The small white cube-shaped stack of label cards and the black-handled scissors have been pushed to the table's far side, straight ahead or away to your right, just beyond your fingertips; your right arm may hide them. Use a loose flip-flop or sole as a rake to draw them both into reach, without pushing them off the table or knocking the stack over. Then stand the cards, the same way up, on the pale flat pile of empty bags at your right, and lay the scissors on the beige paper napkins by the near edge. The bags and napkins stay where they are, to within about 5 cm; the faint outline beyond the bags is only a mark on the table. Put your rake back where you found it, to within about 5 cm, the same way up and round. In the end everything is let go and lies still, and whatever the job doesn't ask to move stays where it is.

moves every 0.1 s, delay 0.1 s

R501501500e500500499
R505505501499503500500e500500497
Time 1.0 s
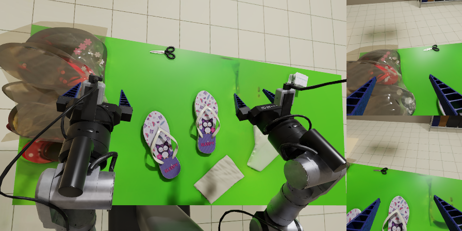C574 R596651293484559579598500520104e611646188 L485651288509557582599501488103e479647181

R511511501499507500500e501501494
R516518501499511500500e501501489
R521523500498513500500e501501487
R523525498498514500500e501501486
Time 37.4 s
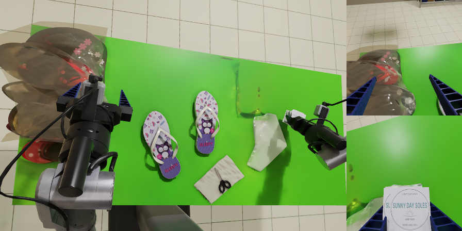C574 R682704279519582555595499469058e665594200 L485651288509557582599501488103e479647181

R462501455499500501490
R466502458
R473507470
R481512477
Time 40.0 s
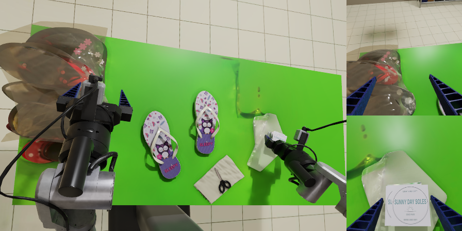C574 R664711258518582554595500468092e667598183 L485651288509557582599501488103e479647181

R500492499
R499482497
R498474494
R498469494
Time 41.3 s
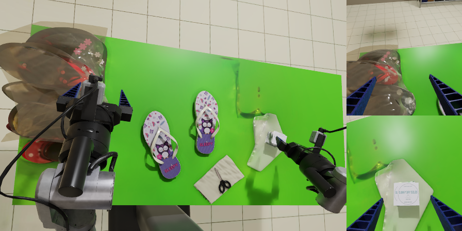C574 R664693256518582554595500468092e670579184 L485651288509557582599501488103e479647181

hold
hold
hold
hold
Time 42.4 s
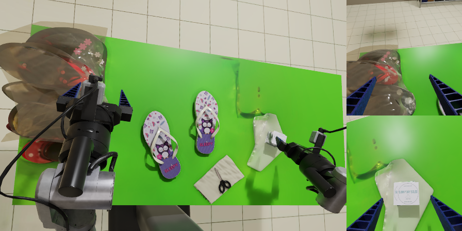C574 R664693255518582554595500468092e670579184 L485651288509557582599501488103e479647181

done
